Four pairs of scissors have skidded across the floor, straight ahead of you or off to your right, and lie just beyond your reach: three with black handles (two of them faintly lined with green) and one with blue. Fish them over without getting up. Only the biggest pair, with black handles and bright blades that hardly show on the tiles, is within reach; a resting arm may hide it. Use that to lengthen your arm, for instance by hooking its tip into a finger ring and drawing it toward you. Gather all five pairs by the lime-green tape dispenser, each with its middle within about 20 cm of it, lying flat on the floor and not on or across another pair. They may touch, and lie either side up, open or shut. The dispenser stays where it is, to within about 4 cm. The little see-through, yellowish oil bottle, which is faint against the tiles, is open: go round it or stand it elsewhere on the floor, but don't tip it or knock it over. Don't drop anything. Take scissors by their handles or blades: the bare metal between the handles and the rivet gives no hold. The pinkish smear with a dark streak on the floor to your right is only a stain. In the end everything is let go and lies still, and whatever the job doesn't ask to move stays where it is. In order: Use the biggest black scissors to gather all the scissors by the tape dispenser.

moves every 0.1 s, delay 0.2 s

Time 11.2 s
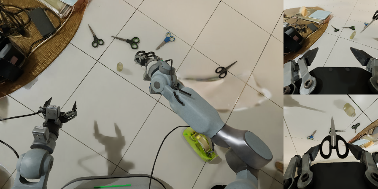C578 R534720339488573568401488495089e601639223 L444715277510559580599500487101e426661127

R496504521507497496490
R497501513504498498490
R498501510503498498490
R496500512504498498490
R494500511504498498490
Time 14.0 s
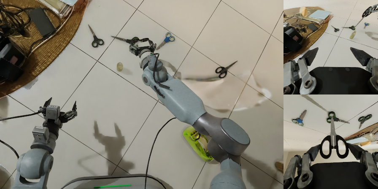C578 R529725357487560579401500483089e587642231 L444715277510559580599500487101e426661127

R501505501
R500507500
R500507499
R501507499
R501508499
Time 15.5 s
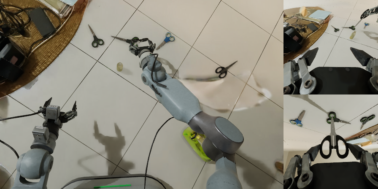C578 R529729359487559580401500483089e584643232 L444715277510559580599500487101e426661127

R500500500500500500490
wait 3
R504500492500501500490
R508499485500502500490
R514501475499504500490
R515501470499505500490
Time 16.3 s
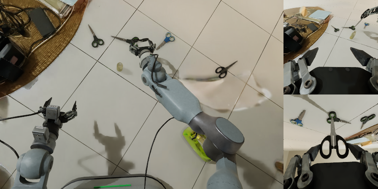C578 R532729355489559580401501486089e587643230 L444715277510559580599500487101e426661127

R512501473499504501490
R512501473499504501490
R518500471500506501490
R519500470499506500490
R519500471499506500490
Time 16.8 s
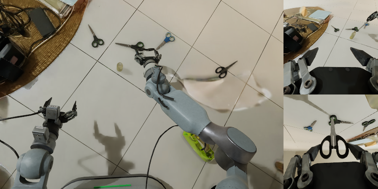C578 R540729343495559581400501494089e596644222 L444715277510559580599500487101e426661127

R520499472499507501490
R521501472499507501490
R521500472500506500490
R522499472500507500490
R522500473499507501490
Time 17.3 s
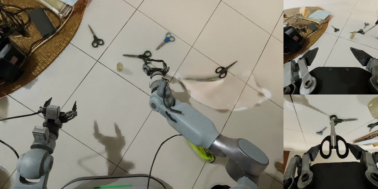C578 R551729329505560580400500506089e605643213 L444715277510559580599500487101e426661127

R522500474499507501490
R524499473499507500490
R524500473499507500490
R523500474500507500490
R524499473500507501490
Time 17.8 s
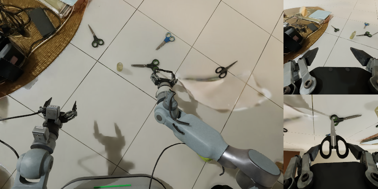C578 R563729316515561578402501518089e612641205 L444715277510559580599500487101e426661127

R524500474499506501490
R525500474499507500490
R525499474499507500490e510496480
R524500473499507500490e510496480
R526499473499507500490
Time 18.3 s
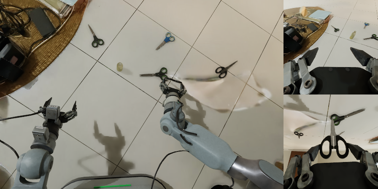C578 R577729302524562575405500531089e619638196 L444715277510559580599500487101e426661127

R525500473500507500490
R524500474500507500490
R523500473499507500490
R525499473499507500490
R524499473499507500490
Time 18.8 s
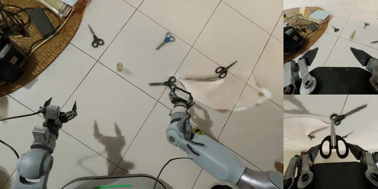C578 R588729291533562571409500542089e623634189 L444715277510559580599500487101e426661127

R523500472499507500490
R523500472500507500490
R523500472500507500490
R523501470499507500490
R522500470499507500490e506492480
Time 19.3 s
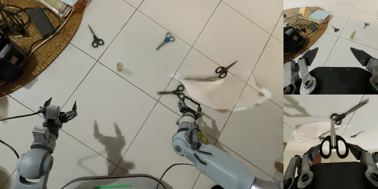C578 R600728277541562566415500552089e628629183 L444715277510559580599500487101e426661127

R521500471499506500490e505493480
R521500470500507500490
R522499469500507500490
R520500469499507500490
R520500469499507500490e504492483
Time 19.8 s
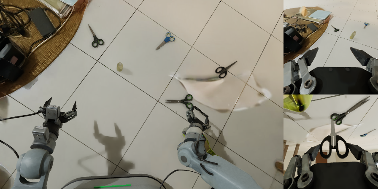C578 R611728263548563561422500562089e631624175 L444715277510559580599500487101e426661127

R519500468499507500490e503493480
R519500468499507500490
R518499468500507500490
R517499467500507500490
R516501466499507500490e501493481
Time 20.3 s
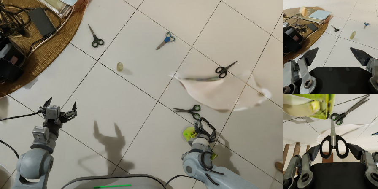C578 R621728248555563555430499571089e633619168 L444715277510559580599500487101e426661127

R516500466499507500490e498497470
R516500464499507500490
R514499466499507500490
R512499469500506500490e493500466
R511499472500506500490e491500467
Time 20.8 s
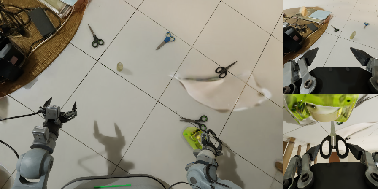C578 R628728231561564547439500579089e632616158 L444715277510559580599500487101e426661127

R508500481499504499490
R505500488499502499490
R505499488500502500490
R503497492e491502477
R501495499e489506476
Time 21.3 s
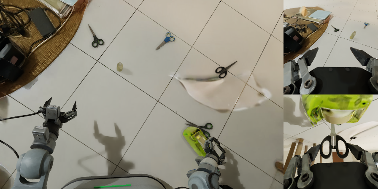C578 R632728222564564543444500583089e630615148 L444715277510559580599500487101e426661127

R500483503
R500473503
R499480503e500490493
R499493501e495501489
R500500498
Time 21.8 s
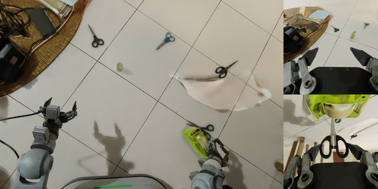C578 R632720223564564543444500583089e629613143 L444715277510559580599500487101e426661127

hold
hold
R506495513500499500490
R510491526500498499490
R513488536502496499490e495508495
R513490535501496499490e492512491
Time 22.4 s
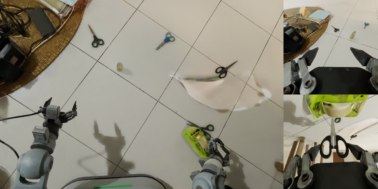C578 R633719227564564543443501582089e629613141 L444715277510559580599500487101e426661127

R515492531501498499490
R514493534501498499490
R514493535501497499490
R514494535501496499490e501507511
R514495535501497499490e501508511
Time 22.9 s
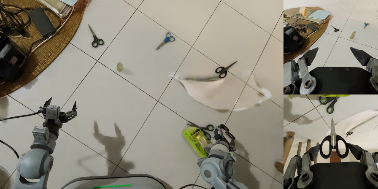C578 R638716244561563548438500579089e628617144 L444715277510559580599500487101e426661127

R515497534501498500490
R514498534501497500490
R514499533500496499490
R514500533500496499490
R514500534500497499490
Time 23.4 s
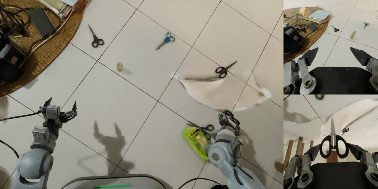C578 R644714261558563552433500574089e629621151 L444715277510559580599500487101e426661127

R514501533500497499490
R514501533
R514503532500498500490
R514503533501497500490
R515504533501497499490
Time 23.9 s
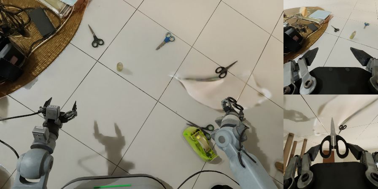C578 R650715279555562556429500570089e628627159 L444715277510559580599500487101e426661127

R515505532500497499490
R514506532500497499490
R515505532500497499490
R514507531500497500490
R515507532500498500490
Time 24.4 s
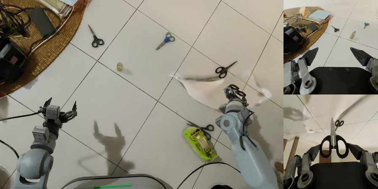C578 R656717296552561560424500565089e625634169 L444715277510559580599500487101e426661127

R514508529500498499490
R511508524
R510508518500499500490
R506505510
R506503508500499500490
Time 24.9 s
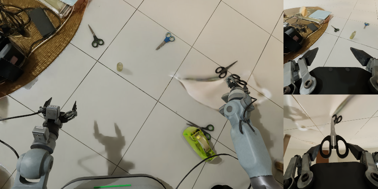C578 R660720310549561563421500562089e622639179 L444715277510559580599500487101e426661127

R504504509
R504504510
R504504508500499499490
R503504507
R503504505
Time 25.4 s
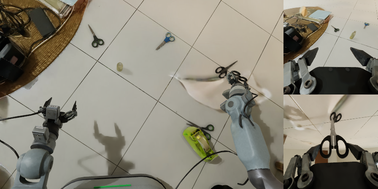C578 R663722314548560564420500560089e620641183 L444715277510559580599500487101e426661127

R503503506
R503502507
R502502504
hold
hold
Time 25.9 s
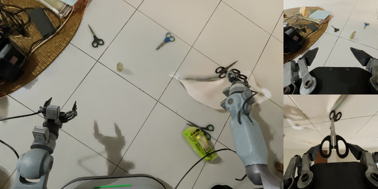C578 R664723317548560564420500560089e618642186 L444715277510559580599500487101e426661127

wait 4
R501506503
R503514505
R502516503
R503514499
R503507496
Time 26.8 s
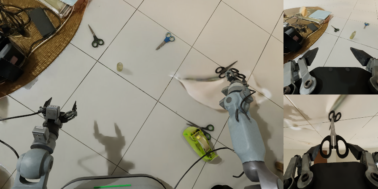C578 R664728318548560564420500560089e617643188 L444715277510559580599500487101e426661127

R503502492
R502501482
R502501475499501501490
R502501468499503501490
R501501464499504500490
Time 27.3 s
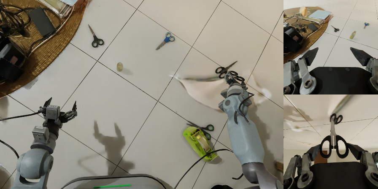C578 R665729313548560564420500560089e618643184 L444715277510559580599500487101e426661127

R501501463499504500490
R502501464499503501490
R503500463498504501490
R504499462498504501490
R502499463499504501490
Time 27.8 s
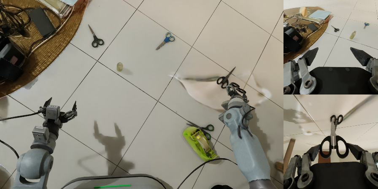C578 R667730295552562559425500566089e622638172 L444715277510559580599500487101e426661127

R503499463499504500490
R501499463499504501490
R501499463499504501490
R500498463499504501490
R499499464499504501490e509478485
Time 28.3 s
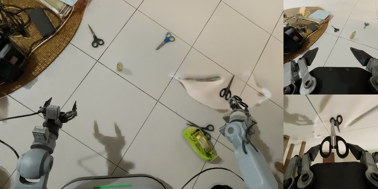C578 R668729276555564554430500571089e626631161 L444715277510559580599500487101e426661127

R498498464499504500490e508478486
R497499463499504500490
R495501462499504501490
R496499463499504501490
R495499464499504501490
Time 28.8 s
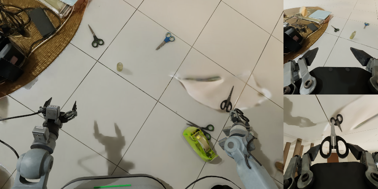C578 R667729258558565549436500577089e629621153 L444715277510559580599500487101e426661127

R494499464499504501490
R493499464499504501490
R492499464499504500490
R490499465499504500490
R488500464499504501490
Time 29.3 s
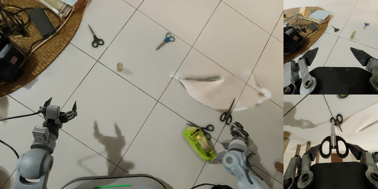C578 R665729240561566544441500581089e630614145 L444715277510559580599500487101e426661127

R487500465499504501490
R487500465499504501490
R485499466500504500490e486502471
R485498466500504500490e481505466
R482500465499505501490
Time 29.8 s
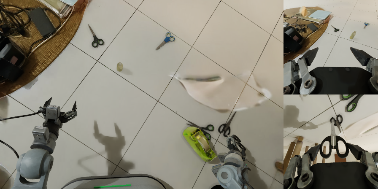C578 R659728223563566540447500585089e627610137 L444715277510559580599500487101e426661127

R482498468499505501490
R481498472500504501490e479504471
R481499472500504500490e474508467
R489500482500503500490
R491499489500502500490
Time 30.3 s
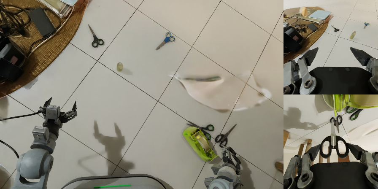C578 R650728207566567534453500588089e619612123 L444715277510559580599500487101e426661127

R491499487e482505482
R493499490e481506481
R500496497
R505480505
R503472502
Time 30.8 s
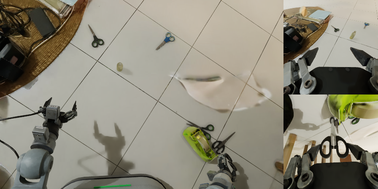C578 R647728204566567533455500589089e612613115 L444715277510559580599500487101e426661127

R501480501e496490492
R500492501e494499494
hold
hold
hold
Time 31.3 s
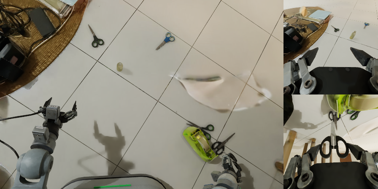C578 R647721204566567533455500589089e612611114 L444715277510559580599500487101e426661127

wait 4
R494498514500498500490
R489495528500496500490
R485493537501494500490
R485494535501494500490
R485496534501495500490
R485496535501495500490
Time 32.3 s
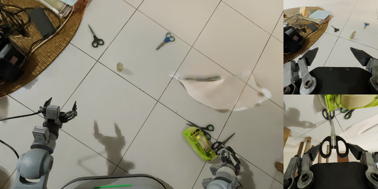C578 R643718216564567538449500586089e615614119 L444715277510559580599500487101e426661127

R485496536501494500490
R485496536501494500490
R486497535500494500490
R486497535500494500490
R486498535501494500490
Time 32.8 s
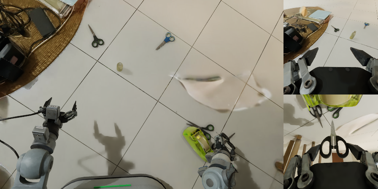C578 R636716233560567544441500581089e618621128 L444715277510559580599500487101e426661127

R487499534501495500490
R488499534500495499490
R487498536500494499490
R487498535501494499490
R488499534501495499490
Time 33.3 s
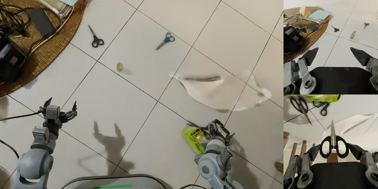C578 R628715250555566550433500574089e620628138 L444715277510559580599500487101e426661127

R488500534500495500490
R488499535501495500490
R488500535501495500490
R487501535501494500490
R488500535501494500490
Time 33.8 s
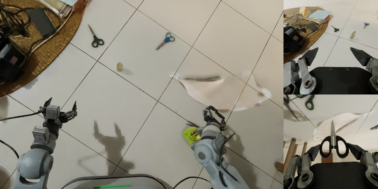C578 R621715269550565557426499567089e619637149 L444715277510559580599500487101e426661127

R488501535500495499490
R487501536500495499490
R487501535501495500490
R488501535501494500490
R488502535500494499490
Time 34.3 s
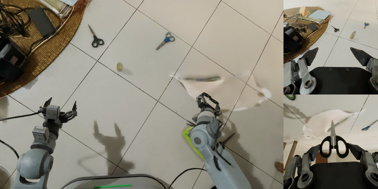C578 R615715285545565561420499560089e617643159 L444715277510559580599500487101e426661127

R489501535501495499490
R488502535501495500490
R488502535500495500490
R489502535500495500490
R489502536501495499490e495505528
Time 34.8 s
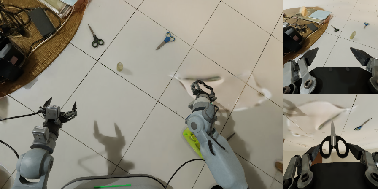C578 R608716303539564566414499551089e613649172 L444715277510559580599500487101e426661127

R489503536501495499490e494504528
R488503535500494499490
R488503535500494500490
R489503535501495500490
R490503535501495499490
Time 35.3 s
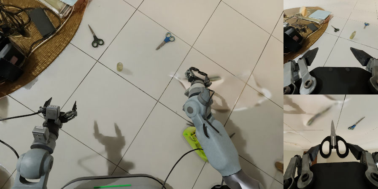C578 R602717321532563571409499542089e609652185 L444715277510559580599500487101e426661127

R489504535500495499490
R490504535500495499490
R490504535500495500490
R490505534500495499490
R490505535500495499490
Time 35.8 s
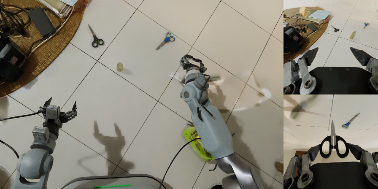C578 R596719336526563574406499534089e604653197 L444715277510559580599500487101e426661127

R489506534500495500490
R492505534500495499490
R492506534500495499490
R492506532500496499490
R496504521
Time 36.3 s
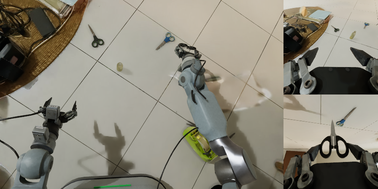C578 R590721354519562576403499524089e597652210 L444715277510559580599500487101e426661127

R497503517500498499490
R497504517501497499490
R496503517501497500490
R497502513
R499501511
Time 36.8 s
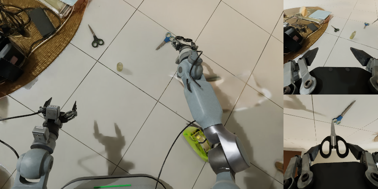C578 R587724363515562577402499520089e591650220 L444715277510559580599500487101e426661127

R498500510500499499490
R497500509
R498500508500498499490
R497500508
R499500508
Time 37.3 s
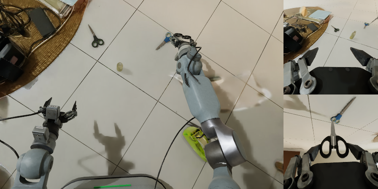C578 R586725367514562577402500518089e588648224 L444715277510559580599500487101e426661127

R498499506
R499499503
R500498502
R499498502
R499498502
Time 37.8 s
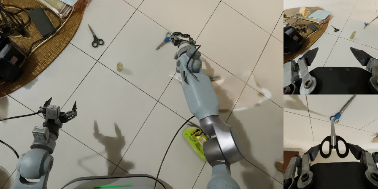C578 R586725368514562577402500517089e586648226 L444715277510559580599500487101e426661127

R499498502
R499498502
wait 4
R499502503
R497505507
R498508505
R501510501
